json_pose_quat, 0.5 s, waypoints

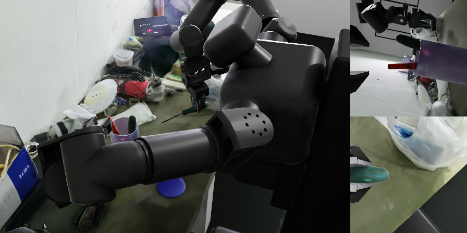R 234 -288 88, -4 -16 -99, -75 66 -8, 28. L 418 82 254, 10 -99 -11, 97 12 -19, 40. Camera -90 791 996, 28 -71 -65, -93 -36 0
{"right": {"position": [0.234, -0.288, 0.088], "rotation": [0.050, 0.409, -0.909, 0.065], "gripper": 0.028}, "left": {"position": [0.418, 0.082, 0.254], "rotation": [0.450, 0.443, 0.598, -0.494], "gripper": 0.040}}

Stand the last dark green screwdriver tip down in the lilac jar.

{"right": {"position": [0.265, -0.244, 0.161], "rotation": [0.140, 0.212, -0.959, -0.129], "gripper": 0.000}, "left": {"position": [0.418, 0.083, 0.254], "rotation": [0.449, 0.443, 0.598, -0.494]}}
